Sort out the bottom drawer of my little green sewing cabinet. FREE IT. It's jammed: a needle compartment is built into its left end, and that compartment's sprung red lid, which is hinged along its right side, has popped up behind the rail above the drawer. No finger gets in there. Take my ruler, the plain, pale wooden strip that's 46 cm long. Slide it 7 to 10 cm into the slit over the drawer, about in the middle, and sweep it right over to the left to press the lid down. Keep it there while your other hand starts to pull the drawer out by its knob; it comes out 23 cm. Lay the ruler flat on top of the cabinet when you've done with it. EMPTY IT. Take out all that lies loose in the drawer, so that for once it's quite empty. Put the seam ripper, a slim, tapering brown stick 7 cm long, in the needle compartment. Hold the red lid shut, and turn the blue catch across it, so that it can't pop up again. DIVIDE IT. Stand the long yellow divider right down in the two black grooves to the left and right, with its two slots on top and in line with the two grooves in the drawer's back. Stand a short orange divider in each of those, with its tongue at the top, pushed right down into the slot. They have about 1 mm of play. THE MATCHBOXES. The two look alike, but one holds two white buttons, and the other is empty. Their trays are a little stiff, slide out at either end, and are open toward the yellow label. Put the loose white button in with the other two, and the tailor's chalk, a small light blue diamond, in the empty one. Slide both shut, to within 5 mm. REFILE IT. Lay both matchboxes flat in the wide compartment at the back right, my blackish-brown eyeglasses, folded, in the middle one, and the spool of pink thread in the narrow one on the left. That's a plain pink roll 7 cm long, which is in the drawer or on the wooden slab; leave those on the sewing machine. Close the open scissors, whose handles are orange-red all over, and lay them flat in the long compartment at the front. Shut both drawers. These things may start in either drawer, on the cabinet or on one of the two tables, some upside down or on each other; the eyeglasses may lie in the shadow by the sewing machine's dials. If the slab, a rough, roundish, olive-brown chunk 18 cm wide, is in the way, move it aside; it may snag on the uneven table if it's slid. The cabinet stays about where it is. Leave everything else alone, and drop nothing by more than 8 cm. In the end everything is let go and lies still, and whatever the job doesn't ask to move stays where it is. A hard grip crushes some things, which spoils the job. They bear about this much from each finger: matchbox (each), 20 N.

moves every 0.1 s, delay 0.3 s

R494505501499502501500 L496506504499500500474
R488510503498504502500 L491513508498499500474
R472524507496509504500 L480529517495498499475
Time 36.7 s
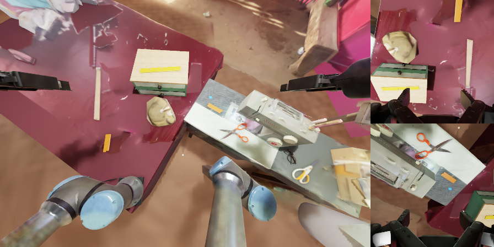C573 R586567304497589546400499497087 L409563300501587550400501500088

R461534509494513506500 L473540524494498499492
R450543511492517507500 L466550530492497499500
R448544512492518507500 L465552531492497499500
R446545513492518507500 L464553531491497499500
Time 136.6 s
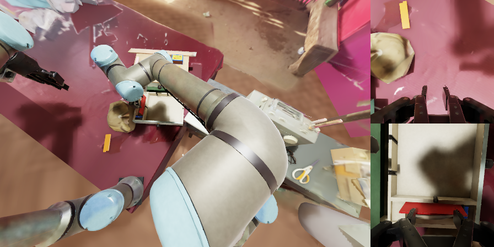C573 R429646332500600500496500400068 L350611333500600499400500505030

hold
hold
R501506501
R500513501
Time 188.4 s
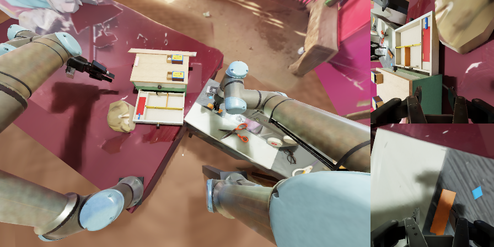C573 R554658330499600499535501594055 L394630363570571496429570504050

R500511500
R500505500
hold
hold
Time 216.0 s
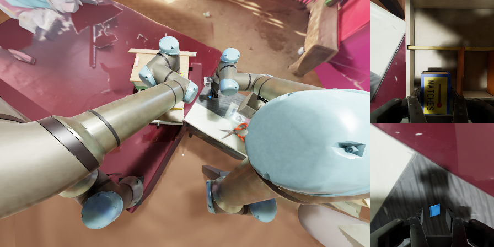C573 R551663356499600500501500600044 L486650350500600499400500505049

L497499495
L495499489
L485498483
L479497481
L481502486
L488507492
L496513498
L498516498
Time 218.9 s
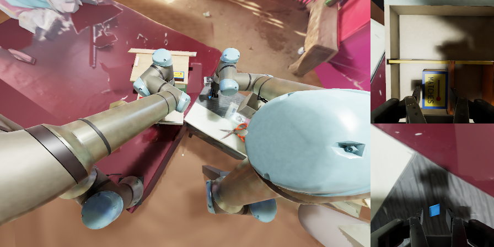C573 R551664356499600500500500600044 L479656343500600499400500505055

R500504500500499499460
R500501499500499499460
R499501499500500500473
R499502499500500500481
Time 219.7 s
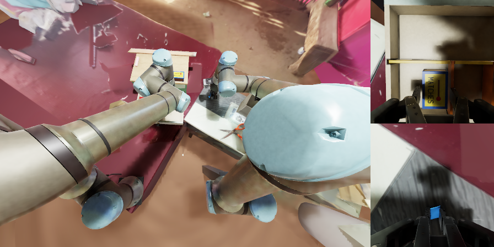C573 R551667356500600500497500600019 L479656343500600499400500505055

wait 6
R500497499 L500496500
R500493499 L500492499
R500488499 L495483495500497500500
R500485501 L490477492500495500500
R500470502 L466474492500486500507
R499457501 L447477495500478500507
R485442504501491500490 L431479499500471500507
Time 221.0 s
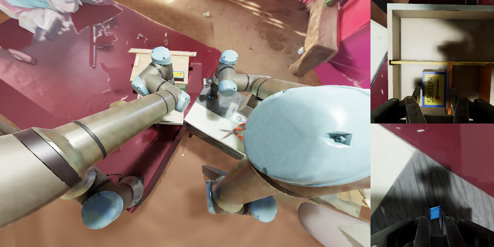C573 R551665356500600499497501600019 L478651342500600499400500502055

R471439505500483500490 L430481501500469500500
R452442509500471500490 L427483501500469500500
R444449509500467500490 L427483501500469500500
R436457510501462500490 L428483501500470501500
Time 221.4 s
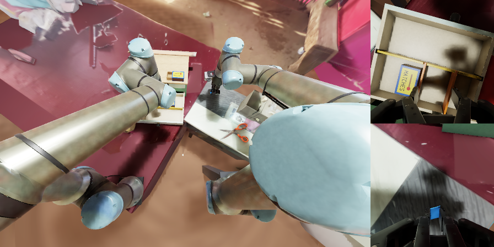C573 R546647357500600499488501599019 L456643341501600499404500471062

R435461510501462500490 L428483501499469501500
R435464510500461500490 L428482502500469500500
R435464510500461500490 L428482502500469500500
R434464510500460500490 L429482502501469500500
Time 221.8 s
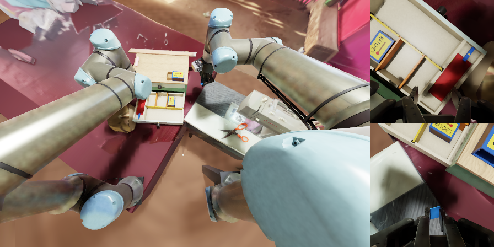C573 R527632360500600500451500587019 L433638341500600499420500440062

R434463510500460500490 L428482503500469500500
R434467510500461500490 L428483502500469500500
R434469510500461500490 L429483502500470500500
R448493508500470500490 L440486501500474500500
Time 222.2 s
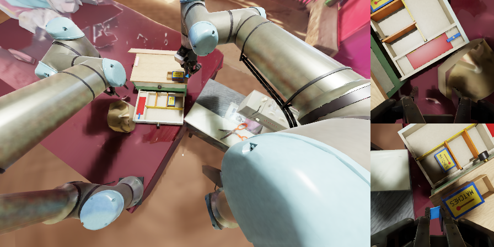C573 R500617364500600500412500547019 L404631342500600500454500411062

R463512506500478500490 L448488502500478500500
R483524502500490500490 L465492501500485500500
R492520501500495500490 L476495501500490500500
R499511500 L490498500500496500500
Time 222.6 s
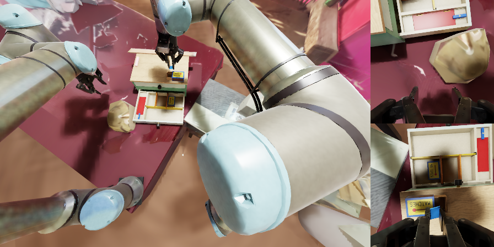C573 R481613367500600499400500509019 L381625342500600500486500401062

R500506500 L495500501
hold
hold
hold
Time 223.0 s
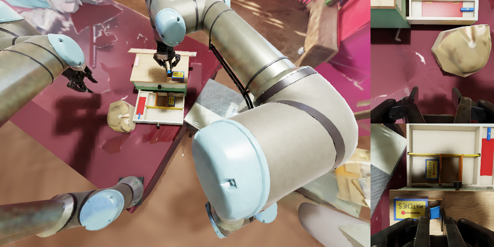C573 R479618368500600499400500505019 L375624342500600500495500400062

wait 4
R499506500
R498512501500501500490
R498515501
R498513501
R499507500500500500514
R499503500500500500510
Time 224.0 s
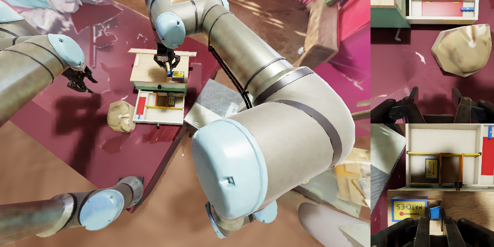C573 R479621368500600499400500506019 L375624342500600500495500400062

R500501499500500500510
hold
hold
hold
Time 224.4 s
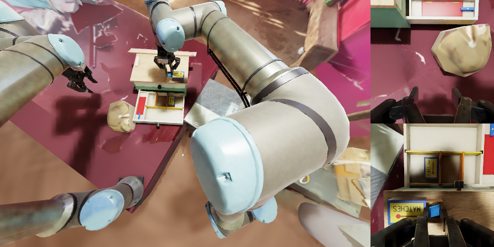C573 R478623368500600499400500506030 L375624342500600500495500400062

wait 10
R500496500 L509499502
R500492500 L518498504
R507483496 L540497508
R514478492 L554496510
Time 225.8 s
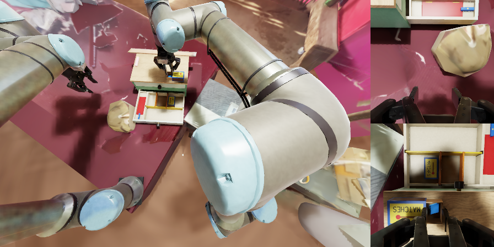C573 R478623368500600499400500506028 L375624343500600500495500400062

R536482479500498500529 L568495513
R552490468500497500529 L570495514
R564496461500497500528 L571494514
R564497461500498500515 L571494515
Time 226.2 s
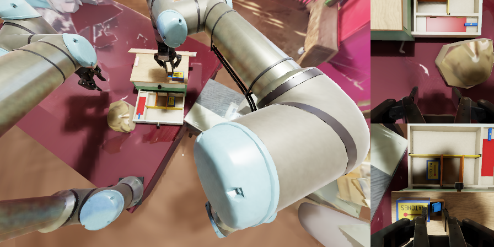C573 R482617366500600500400500505029 L390623346500600500495500400062

R564499462500497500500 L571495514
R564499461500497500500 L571495515
R564499461500497500500 L571495514
R564500461500498500500 L571495515
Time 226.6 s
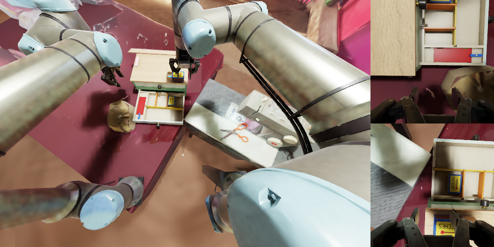C573 R506615350500600500400500501057 L419621352500600500495500400062

R565499461500497500500 L571496514
R564499461 L571495515
R564499461500497500500 L571496514
R563500461500497500500 L571495515
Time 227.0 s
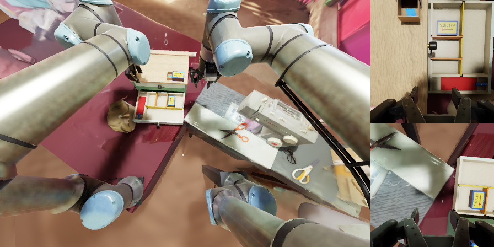C573 R529614336500600500400500498057 L445619358500600500495500400062

R564499461500496500500 L570496514
R564500460 L570497515
R564500460499497500500 L563501512
R563500460 L556504511
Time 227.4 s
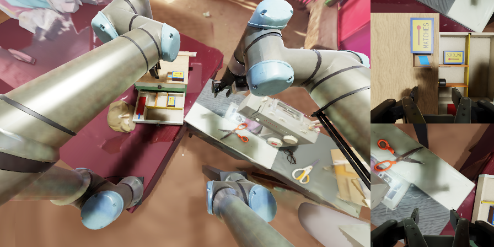C573 R553613322500600500400500494057 L471617363500600500495500400062

R563500460499497500500 L532510506
R564500460500497500500 L515514503
R564500460500497500500 L501511499
R563500460500497500500 L500506499
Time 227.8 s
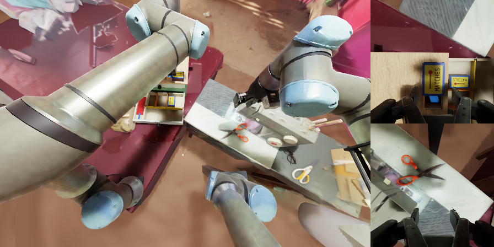C573 R576613307500600500400500491057 L491618367500600500495500400062

R563500460 L500502499
R563500460499497500500
R563500460499497500500
R563500460500496501500
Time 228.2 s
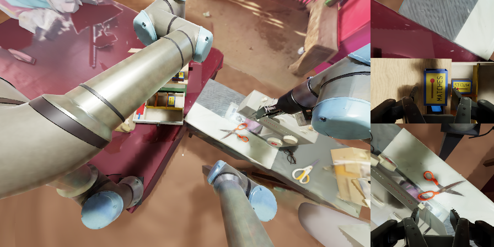C573 R599612293500600500401500486057 L491620367500600500495500400062

R563500459
R563500460500497501500
R563500460
R564500461500497500500
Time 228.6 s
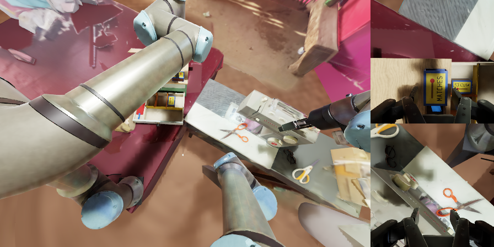C573 R623612278500600500402500483057 L491620367500600500495500400062

R564501460500497500500
R564502461500497500500
R560515463500497500500
R557528465
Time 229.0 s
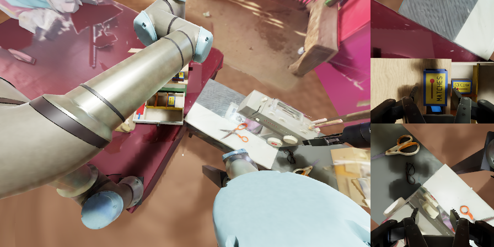C573 R643611265500600500402500480057 L491621367500600500495500400062

R541550474500498501500
R527563482
R510574492
R504576496
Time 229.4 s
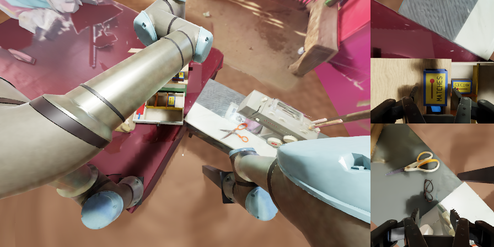C573 R666620251501600500403501476057 L491621367500600500495500400062

R499570500
R499562500
R499543499
R499530499
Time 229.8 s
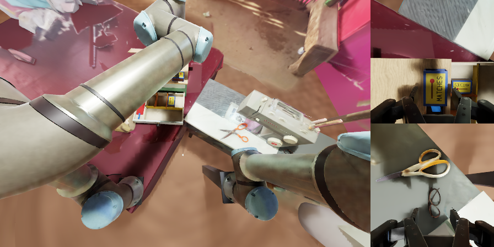C573 R669646249500600500403500476057 L491621367500600500495500400062

R499513499
R499507500
R499502500
R499502500
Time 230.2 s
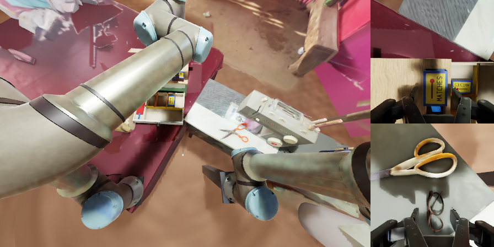C573 R669658249500600500403500476057 L491621367500600500495500400062

R499502500
R499502500
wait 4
L501505499
L501511498
L501514498
L500514499
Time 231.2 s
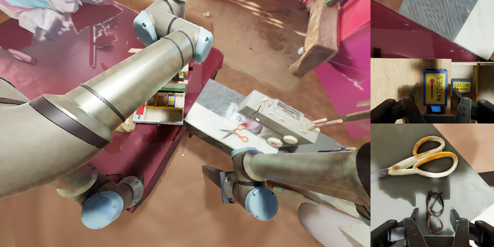C573 R669658249500600500403500476057 L491621367500600500495500400062

L500512500
L500512500
L500507500500500500487
L500503500500500500487
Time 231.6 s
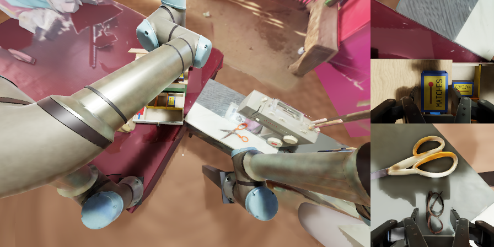C573 R669658249500600500403500476057 L491626367500600500495500400062

L500500500500500500487
hold
hold
hold
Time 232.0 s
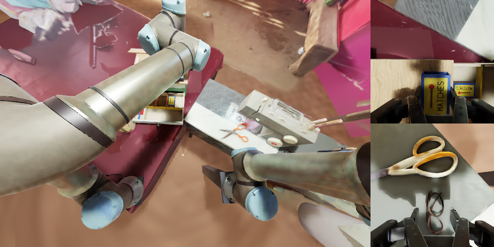C573 R669658249500600500403500476057 L491628367500600500495500400049

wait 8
L500497500
L500495500
L500495500
L501496501
L501497501
L501497501
L500498500
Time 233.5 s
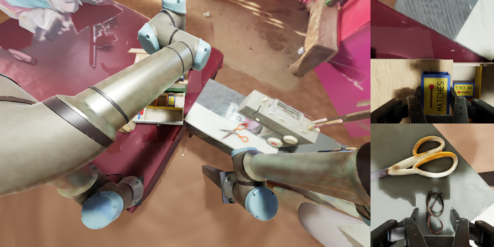C573 R669658249500600500403500476057 L491627367500600500495500400049

L500498500
L500498500
hold
hold
hold
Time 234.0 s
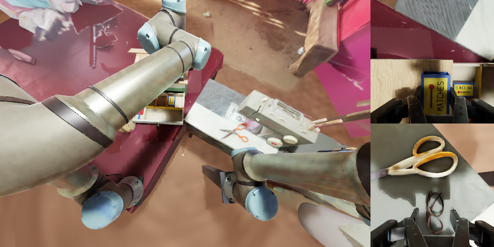C573 R669658249500600500403500476057 L492627367500600500495500400049

L500496500
L500492500
L499484496500505500500
L499479492500510500500
L497482478500528500500
L495488466500542500500
L493494456500553500500
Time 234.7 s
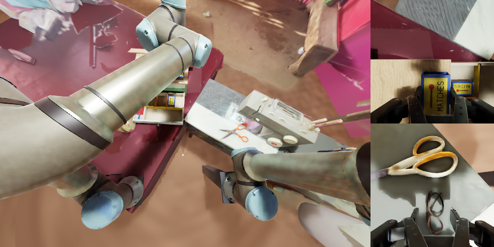C573 R669658249500600500403500476057 L491622365500600500489500401049

L493496456500553500500
L493500456500554500500
L493502456500554500500
L493512459500555500500
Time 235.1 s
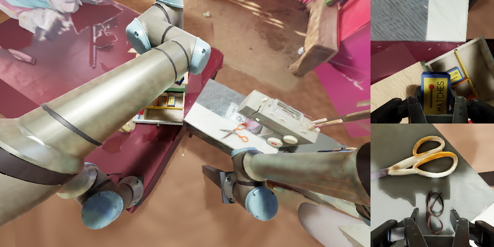C573 R669658249500600500403500476057 L489618352500600500436500423049

L493522461500554500500
L495545478500540500500
L497559493500526500500
L499563507499510500500
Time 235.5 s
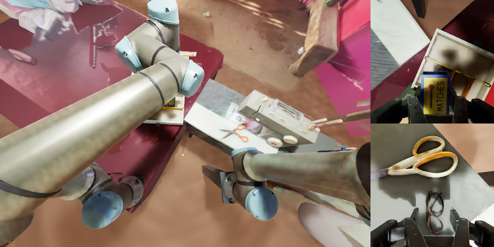C573 R669658249500600500403500476057 L486622337500600500402500482049

L499557510499504501500
L500540509
L499528506
L499512502
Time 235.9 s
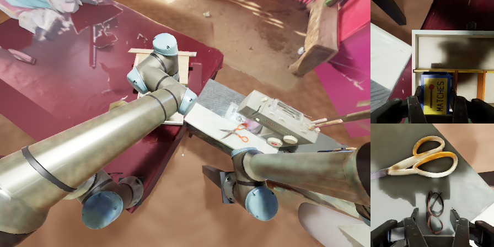C573 R669658249500600500403500476057 L486642336500600500400500505049

L499507501
L499502500
L499502500
hold
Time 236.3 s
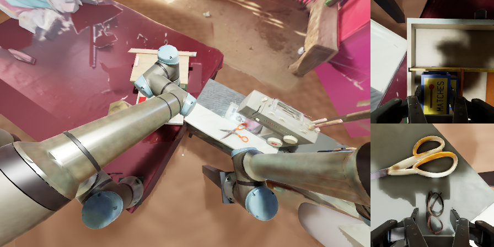C573 R669658249500600500403500476057 L486649338500600500400500505049

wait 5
L500500504
L500500508
L500500513
L501500514
L501500515
L501500514
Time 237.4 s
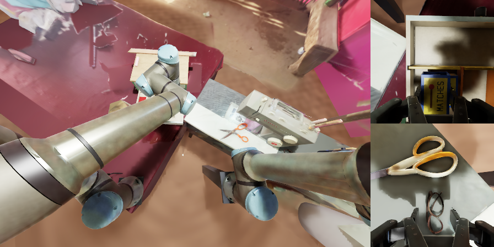C573 R669658249500600500403500476057 L486649340500600499400500505049

L500499513
L500499512
L501499510
L501500509
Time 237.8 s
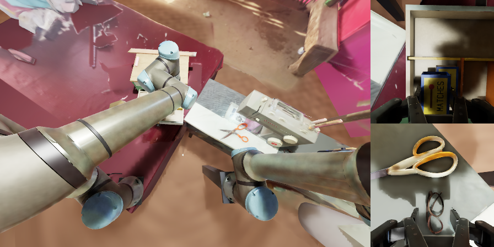C573 R669658249500600500403500476057 L486649345500600499400500505049

L501500507
L500500507
L500499504
L500499502
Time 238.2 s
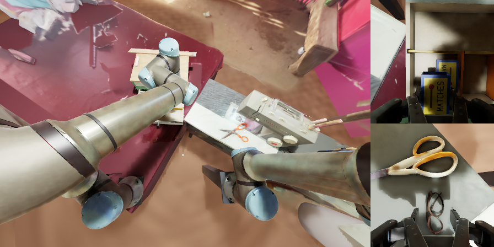C573 R669658249500600500403500476057 L486649349500600499400500505049

hold
hold
L503499495
L504498490
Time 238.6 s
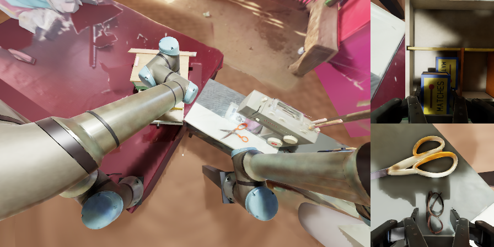C573 R669658249500600500403500476057 L486650349500600499400500505049

L512497483
L518496480499500500500
L517502484
L510508491
L503514497
L502516498
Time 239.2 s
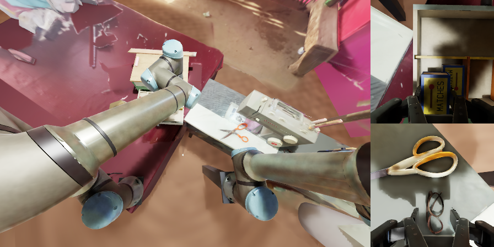C573 R669658249500600500403500476057 L491649343499600498400500505049

L500515499
L500514499
L500508499499500500506
L500504499499500500506
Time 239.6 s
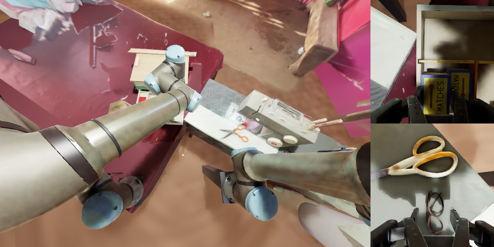C573 R669658249500600500403500476057 L492654343500600499400500505049

L500501499500500500506
hold
hold
hold
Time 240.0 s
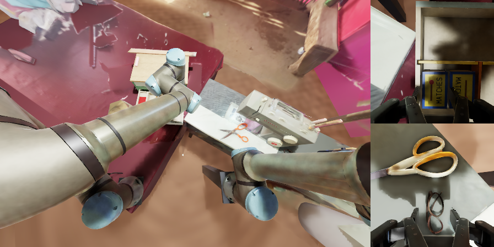C573 R669658249500600500403500476057 L492656342500600498400500505055

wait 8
R499505500
R497510500
R497513500
R498512501
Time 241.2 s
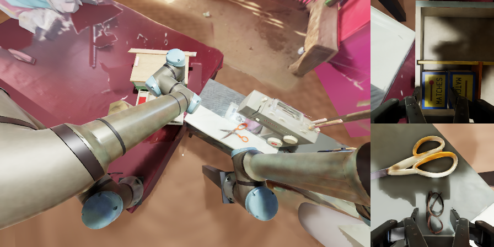C573 R669659249500600500403500476057 L492656342500600498400500505055

R500512501
R500513501
R500512500
R499511500
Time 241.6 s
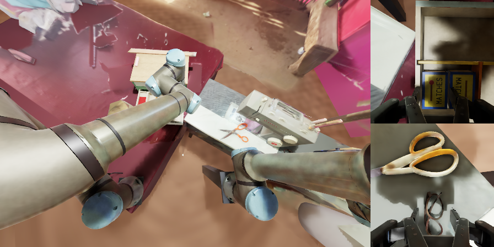C573 R668663249500600500403500476057 L492656342500600498400500505055

R500506500500500500460
R500503500500500500460
R500500500500500499460
R500500500500500499460
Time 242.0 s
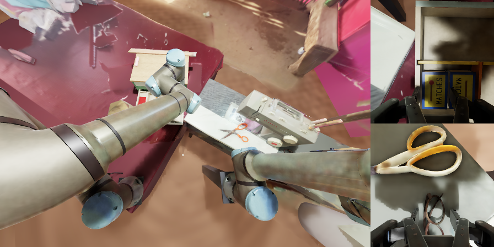C573 R668667249500600500403500476057 L492656342500600498400500505055

R500500500500500500461
R500500500500500500461
R500500500500500500461
hold
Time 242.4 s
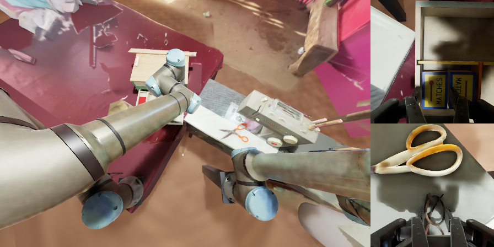C573 R668667249500600500403500476038 L492656342500600498400500505055

hold
hold
hold
hold
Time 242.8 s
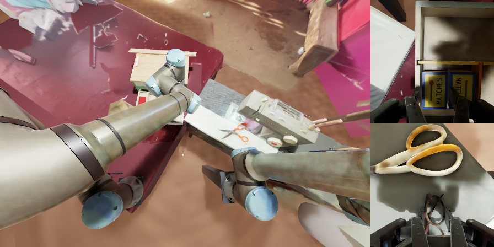C573 R668667249500600500403500476038 L492656342500600498400500505055

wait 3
R500496500 L500496500
R500492500 L500492499
R500488500 L495484495
R501486500 L491477492
R502477500 L467475493500500500483
R502467500 L447478496500500500483
R502448500 L431482499500500500484
R501434500 L430483500
